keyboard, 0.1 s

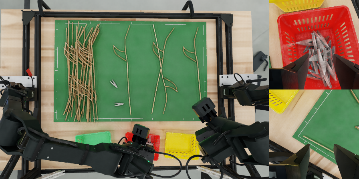R 281 537 -101, 2 100 2, -59 0 81, 31. L 48 627 -230, 45 87 -19, -30 -6 -95, 31. Camera 703, 3 100 3, 100 -3 0

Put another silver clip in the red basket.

L> r4 s1
